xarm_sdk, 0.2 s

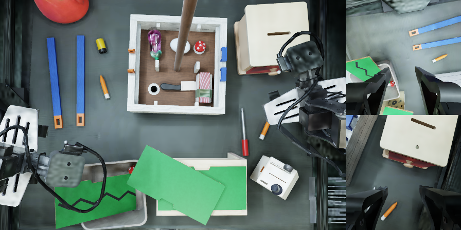R 71 -263 150, 39 -5 -92, 32 -93 19, 50. L -50 243 208, 0 0 -100, 98 -17 0, 42. Camera -2 3 701, 3 -3 -100, 0 -100 3
right.set_servo_cartesian([71.2, -262.8, 150.4, 168.6, -20.1, 23.1])
right.set_gripper_position(660)
left.set_servo_cartesian([-50.2, 243.4, 207.7, -179.8, -0.2, 80.0])
left.set_gripper_position(555)

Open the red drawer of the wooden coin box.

right.set_servo_cartesian([88.5, -262.4, 129.8, 172.1, -23.5, 16.5])
right.set_gripper_position(661)
left.set_servo_cartesian([-50.3, 243.3, 207.7, -179.8, -0.2, 79.9])
left.set_gripper_position(563)
